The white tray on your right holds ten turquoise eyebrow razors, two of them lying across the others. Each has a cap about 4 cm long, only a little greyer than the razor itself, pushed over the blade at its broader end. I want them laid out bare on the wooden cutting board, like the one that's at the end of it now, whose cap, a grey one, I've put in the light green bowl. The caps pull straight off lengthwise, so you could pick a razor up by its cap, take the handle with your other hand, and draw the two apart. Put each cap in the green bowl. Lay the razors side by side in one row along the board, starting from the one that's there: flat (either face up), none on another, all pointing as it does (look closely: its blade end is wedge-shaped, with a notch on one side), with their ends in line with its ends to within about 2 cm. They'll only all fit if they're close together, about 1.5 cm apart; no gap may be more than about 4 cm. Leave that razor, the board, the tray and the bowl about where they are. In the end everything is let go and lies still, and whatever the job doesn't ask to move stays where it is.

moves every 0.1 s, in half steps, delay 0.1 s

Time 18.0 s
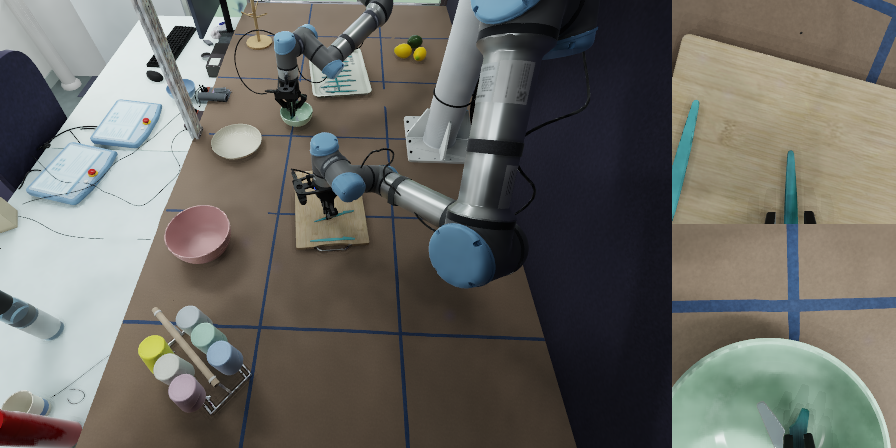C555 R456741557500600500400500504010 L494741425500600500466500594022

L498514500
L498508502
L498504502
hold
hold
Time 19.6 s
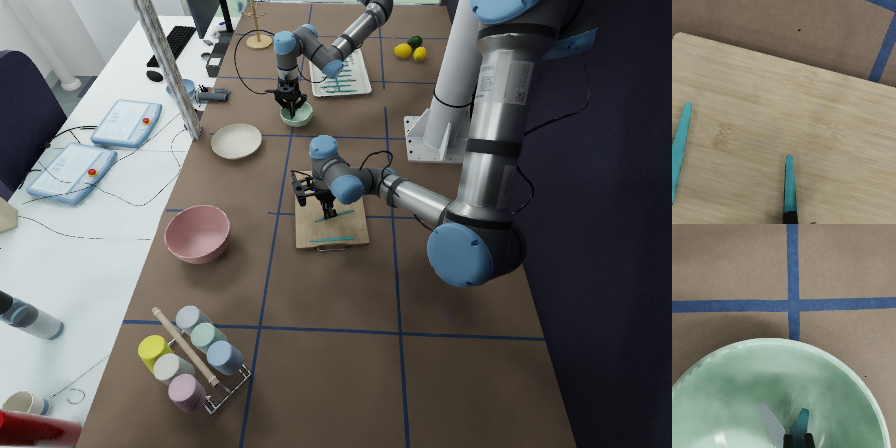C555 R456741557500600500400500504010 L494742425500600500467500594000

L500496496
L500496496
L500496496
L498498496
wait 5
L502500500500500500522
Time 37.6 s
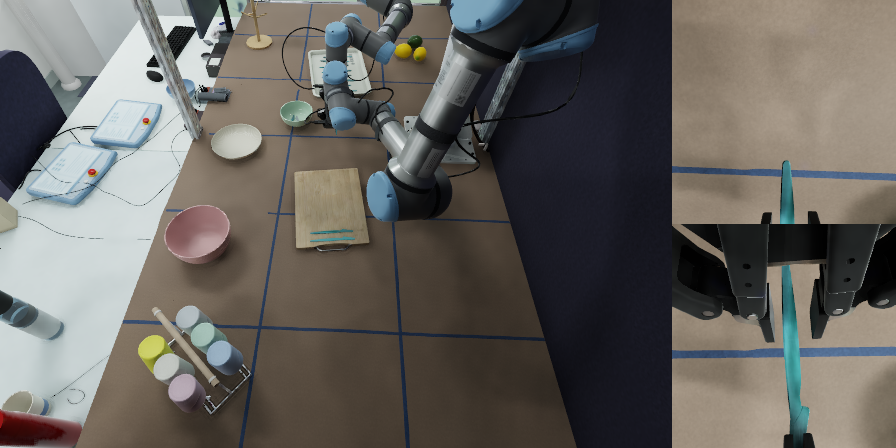C555 R502727545500600500400500504009 L501726524500593537400500500027

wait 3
L500502500
L500504500
L500504500
L500506502
L500504502
hold
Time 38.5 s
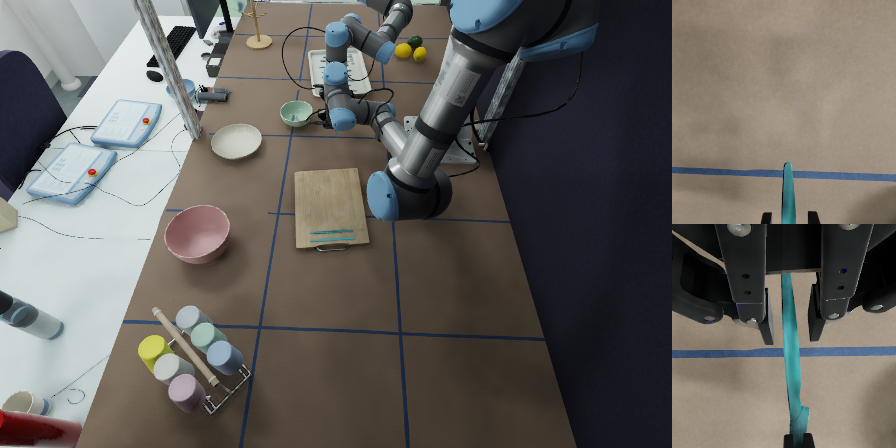C555 R502727545500600500400500504009 L501727524500593537400500500027

hold
hold
L500500500500498500473
L500500498500496500473
L500500498500496500473
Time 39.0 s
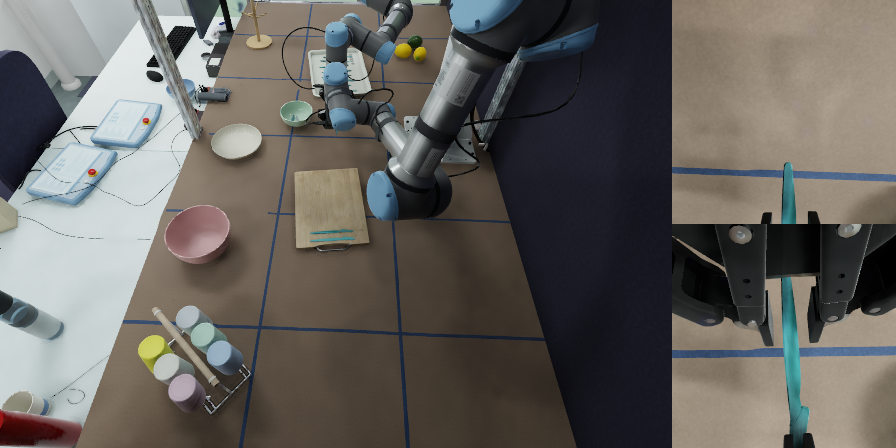C555 R502727545500600500400500504009 L501728525500593537400500500027

hold
R500500502 L500500498500498500488
L500500496500500500491
R500500512 L500500488500500500491
R499500522 L499500478500500500491
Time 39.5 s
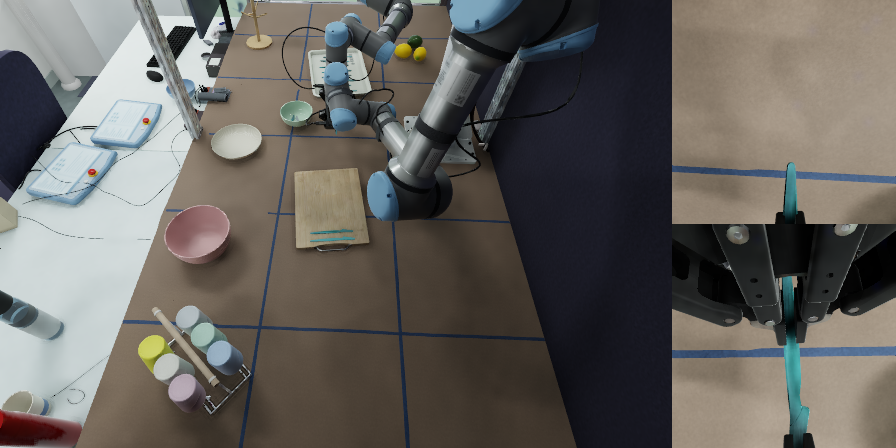C555 R502727545500600500400500504009 L501728525499593537400500498009

R499500534 L499500466
R498498542 L498500458
R493498538 L498498454500504500491
R491498534 L496500450500508500491
R461498526 L493498420500526500491
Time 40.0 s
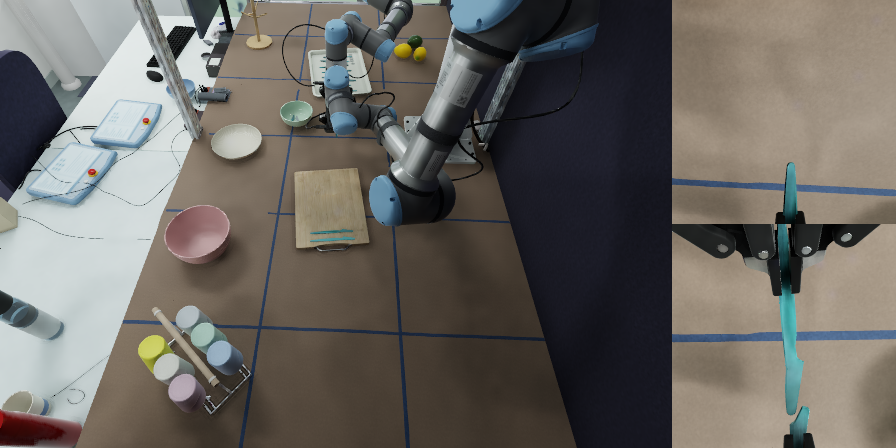C555 R502727550500600500400500504009 L502728520499593537400500498009

R431500521 L490498390500542500491
R375502519 L484498343500566500491
R329504517 L480498303500584500491
R302530516 L479498273500598500491
R293556518 L476496253500606500491
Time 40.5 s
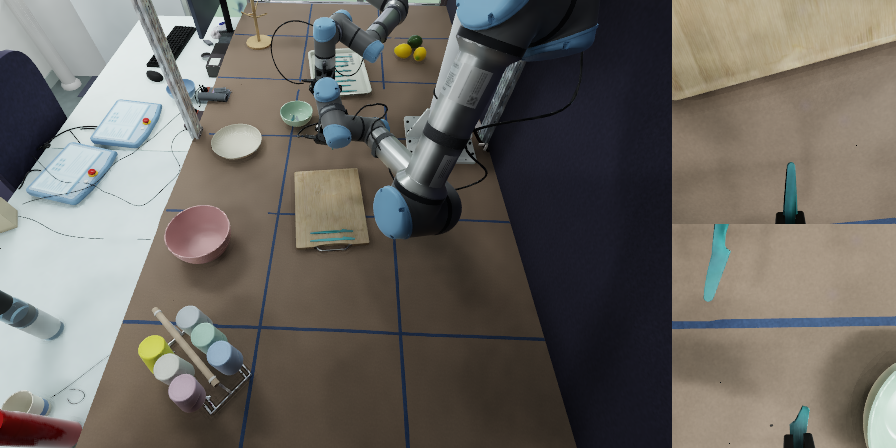C555 R489728553500600500400500504009 L500728501509593536403500523009

R328576515 L476496243502610500491
R364586511 L476496239502612498491
R412568507 L476502237502614498491
R448546504 L476510235502614498491
R472526501 L476528233502616498491
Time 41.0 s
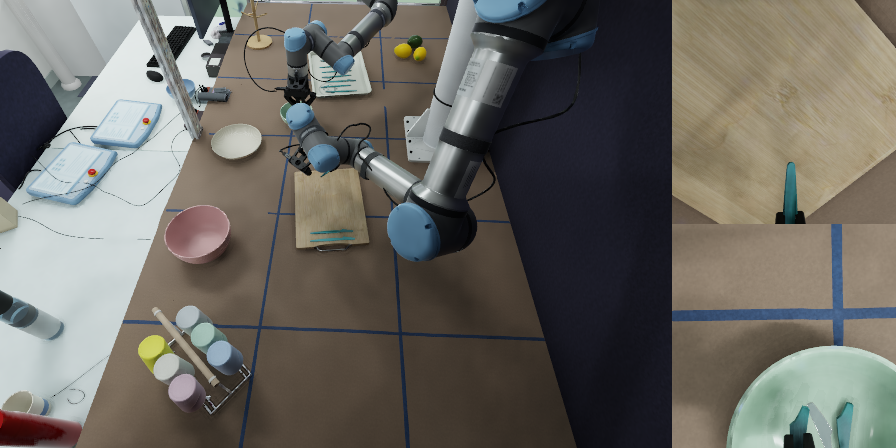C555 R465738555500600500400500504009 L496728464526593525430500572009

R486512499 L475546229502618498491
R492504498 L478542253502606498491
R496502498 L481536275502596498491
L485524326500572498491
L491512380500550498491
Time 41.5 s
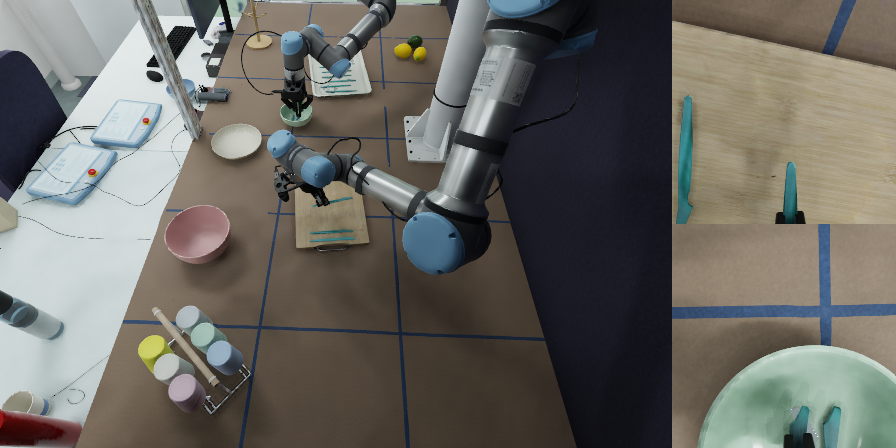C555 R462741556500600500400500504009 L493733429535593509476500597009

L495506430500528498491
L497502462500514498491
L497502480500506498491
L498500490
L498500494
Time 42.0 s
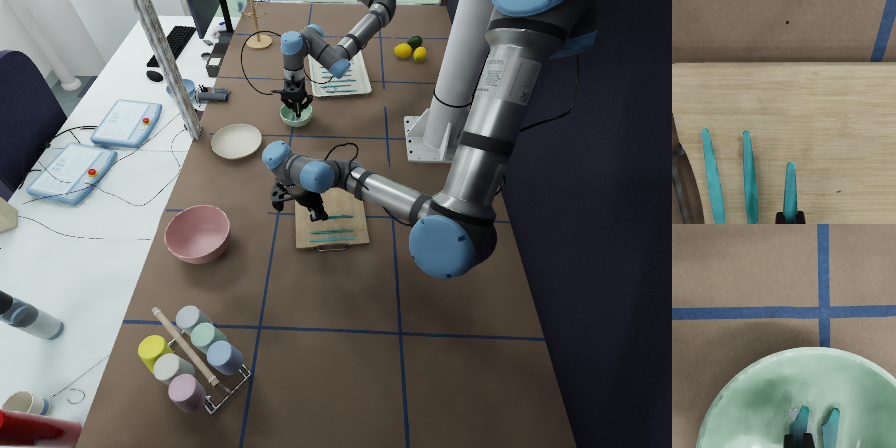C555 R462741556500600500400500504009 L493734418537593503492500600009

hold
hold
hold
hold
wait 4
R500500500500500500514 L500502500
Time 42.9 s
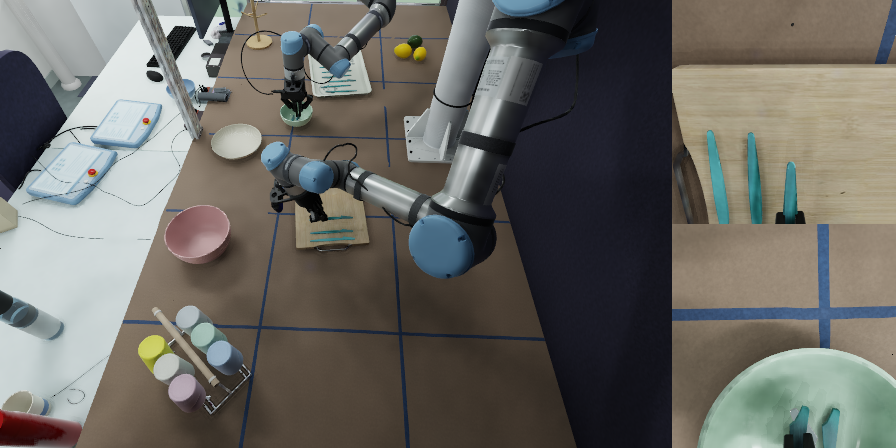C555 R462740555500600500400500504009 L492734417537593503492500600009

R500500500500500500513 L500504500
R500498500500500500513 L500512500
R500496500500500500513 L500520500
R500470500500500500510 L500530500
R500444502 L502536500
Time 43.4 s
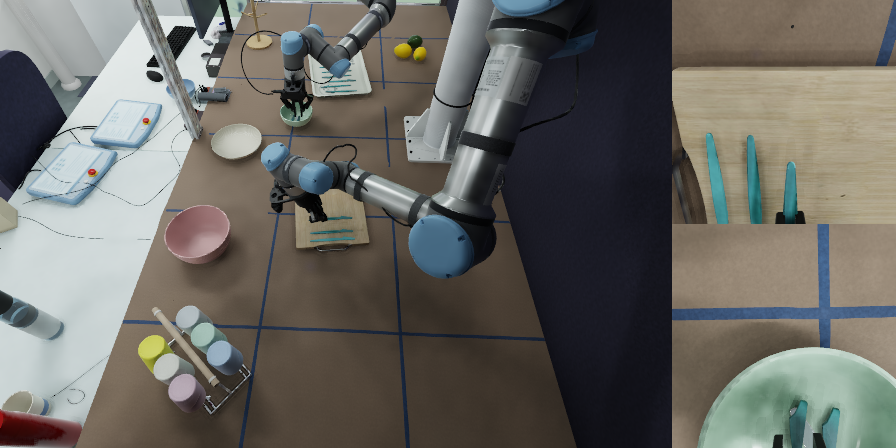C555 R462740555500600500400500504022 L492735418537593503492500600009

R507426516500486500500 L502536500
R515416527500472500500 L502534500
R532434559500442500500 L502528500
R547454586500414500500 L502524500
R562474614500388500500 L502518500
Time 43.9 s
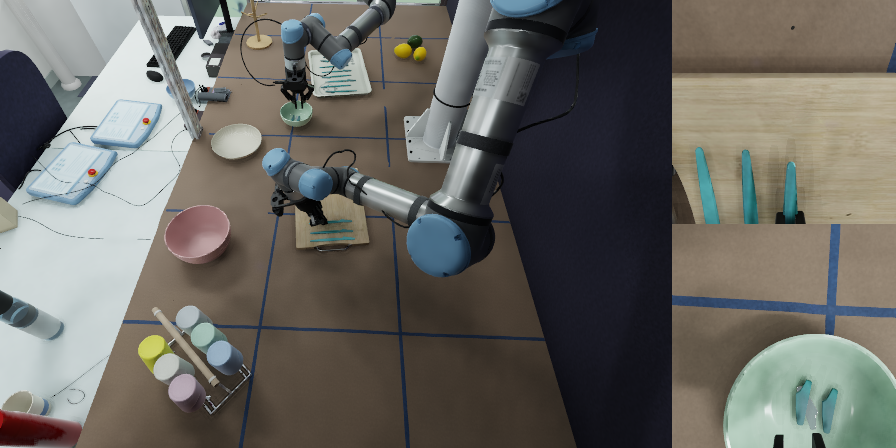C555 R464731559500600500400500493022 L492740418537593503492500600009

R571486633500370500500 L502512500
R578492645500360500500 L502508500
R582494651500354500500 L502506500
R584516653500350500500
R584536653500350500500
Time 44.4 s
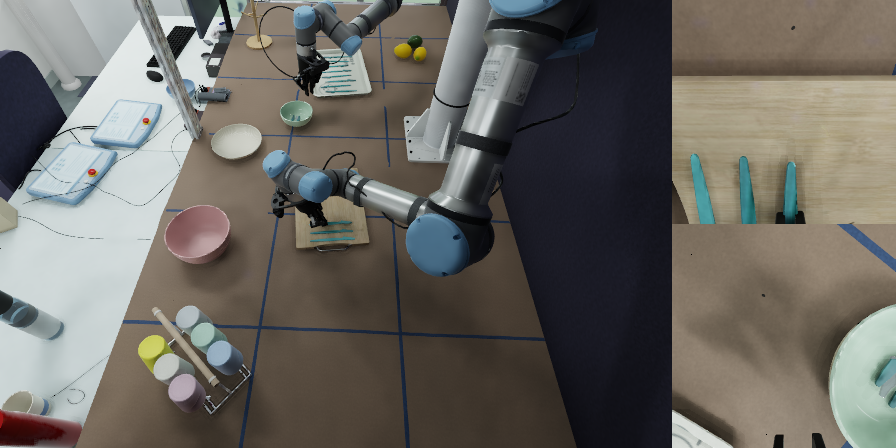C555 R475729578500600500426500433022 L492742418537593503492500600009

R580548645500356500500
R575556637500364500500
R562544608500392500500
R549530582500416500500
R532516551500446500500
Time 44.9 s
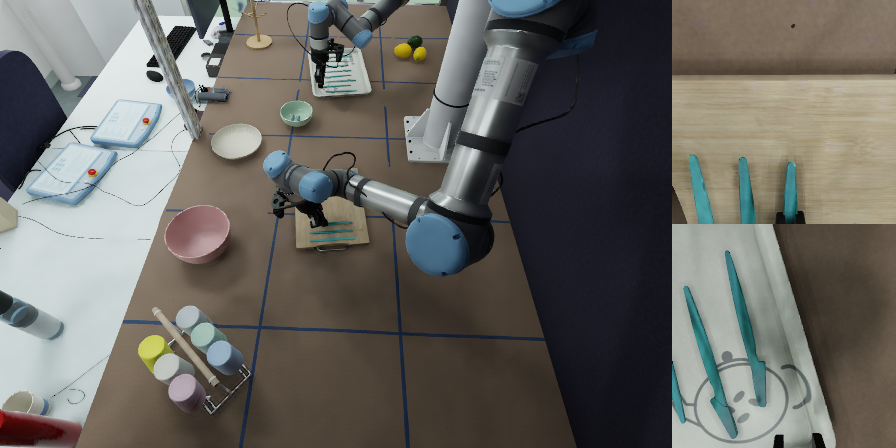C555 R486735600500600500488500401022 L492742418537593503492500600009

R519508527500468500500
R510504512500484500500
R506502504500492500500
hold
hold
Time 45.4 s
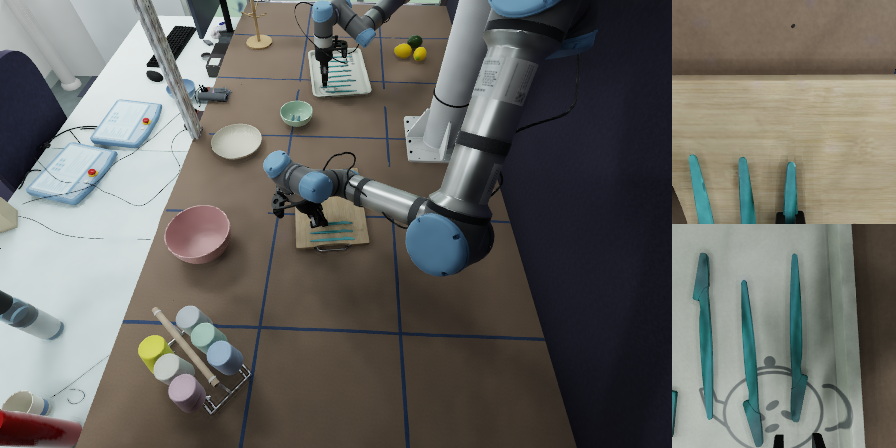C555 R489737605500600500506500400022 L492742418537593503492500600009

hold
hold
hold
hold
R502506500 L498498500500500500514
R506514500 L498498500500500500507
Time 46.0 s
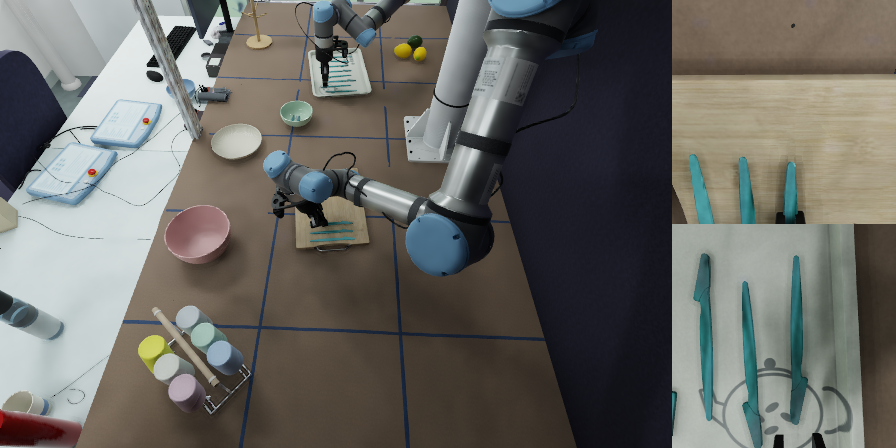C555 R489737605500600500507500400022 L492742418537593503492500600009

R516534499 L500498500500500500507
R524554501 L500498500500500502507
R524558503 L500478500
R522554505 L500460500
R516540505 L500436498
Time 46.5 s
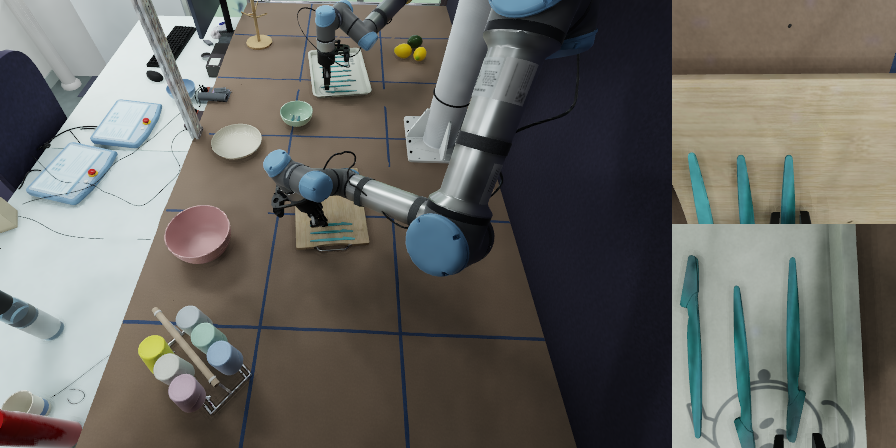C555 R492742604500600500507500400022 L492741418537593503492500600016

R510528506 L500416496
R506516504 L500422496
R502510504 L502434498
R502506504 L502456498
R500504504 L502474498
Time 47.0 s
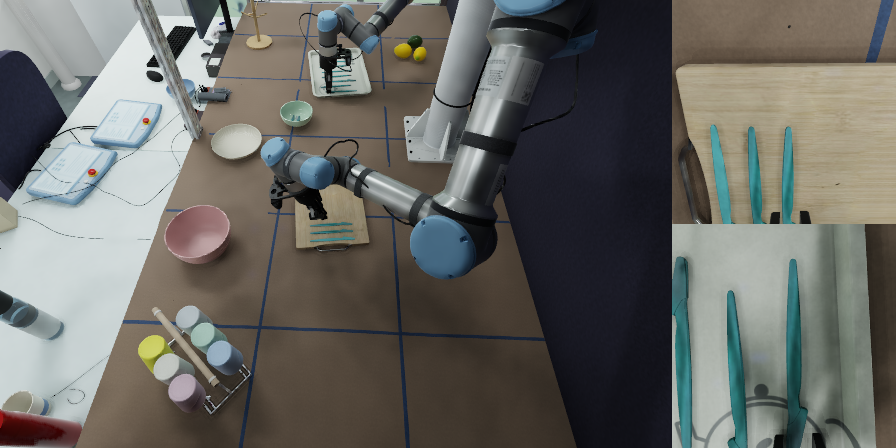C555 R493746604500600500507500400022 L492730418536593503492500600016

R500504504 L502488498
L502496498
hold
hold
hold
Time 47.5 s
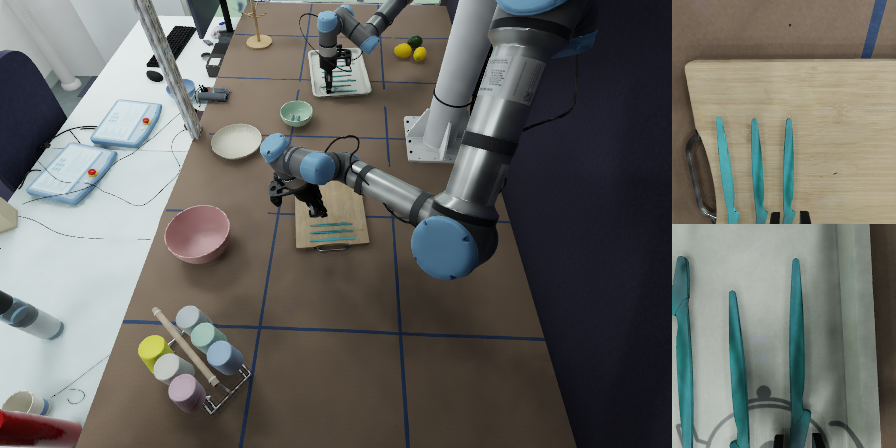C555 R493746605500600500507500400022 L492728418536593503492500600016

hold
R500498498500500500478 L500502500500500500511
R500498498500498500478 L500502500500500500511
R500498498500498500478 L500502500500500498511
L500502500500500498511
R500488498500500500487 L500484504
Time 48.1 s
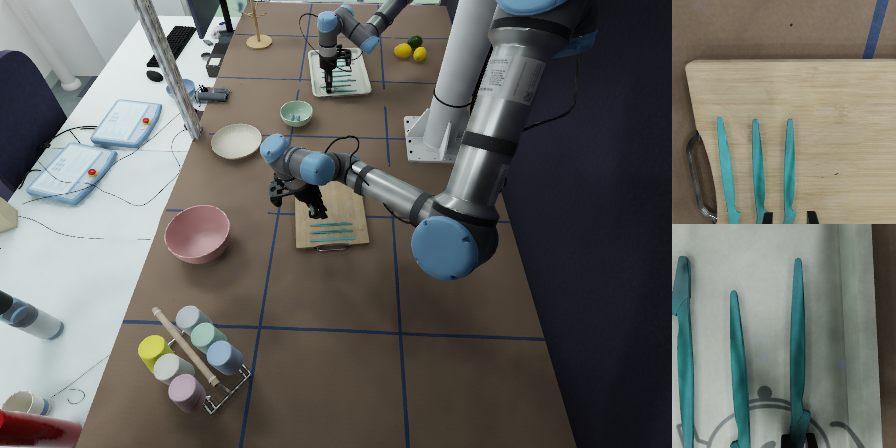C555 R493746605500600500507500400011 L492728417537593503492500600026

R500478498500500500490 L500468506
R500438498500502500490 L501444534500488500500
R498402498500502500490 L504424560500476502500
R499386484500514500490 L509436616500452502500
R503382470500528500490 L512450664500432502500
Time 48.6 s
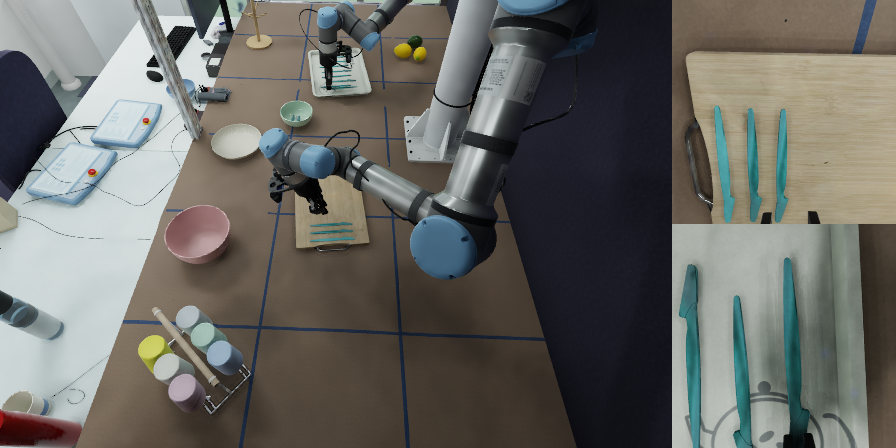C555 R493740604500600500507500400010 L493723421537593504488500599027

R509410430500558502490 L518470707500414500500
R514436393498586502490 L523484737502404500500
R519462361498612502490 L526490755502396500500
R524482337498630500490 L526492763502392500500
R525490323500640500490 L527496771502388500500
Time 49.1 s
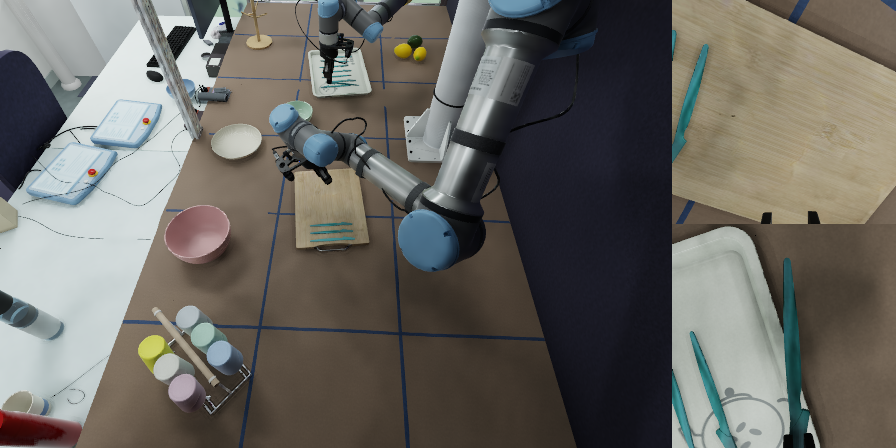C555 R495728593500600500474500403010 L495719450531593519448500586027

R527496317500646500490 L527496781502384500500
R527500313500650500490 L527496789502380500500
R527500311500652500490 L528494797504378500500
R527500321500644500490 L527494789504382500500
R525500331500636500490 L527494775504386500500
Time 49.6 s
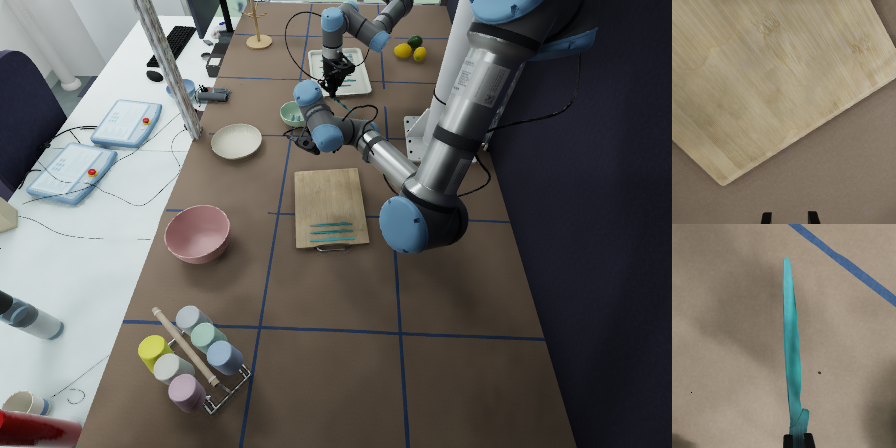C555 R498727566500600500415500448010 L498719486517594531412500547027

R521500363500610500490 L521492723504408500500
R516500395500584500490 L517492667504430500500
R509502432500554500490 L512494606504456500500
R506502460500532500490 L508496562502476500500
R503502478500516500490 L505498534502488500500
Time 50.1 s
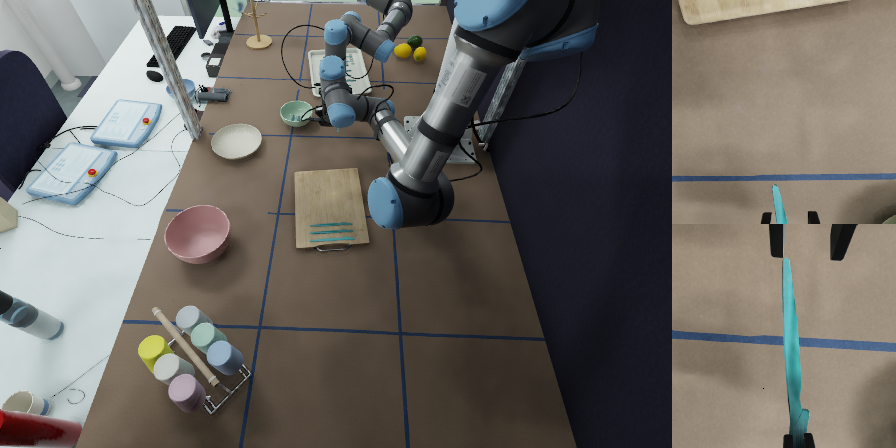C555 R501727547500600500400500499010 L500718517501593536400500504027

R502502490500508500490 L503498518
R502500494 L500498508
L500498504
hold
hold
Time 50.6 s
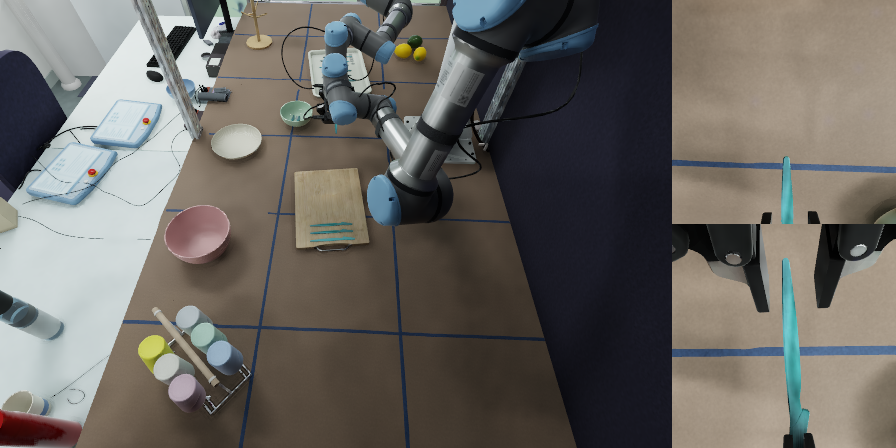C555 R502727545500600500400500504010 L501718520500593537400500500027

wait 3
L500502502
L500506504
L500520512
L501536518
L501548524
L501556528500498500500
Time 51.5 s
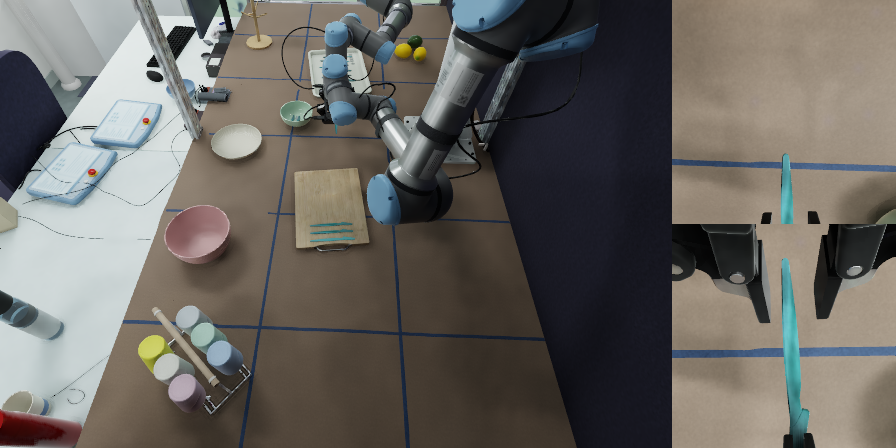C555 R502727545500600500400500504010 L501720521500593537400500501027

L501548524
L501538520
L500526512
L500516508
L500510504
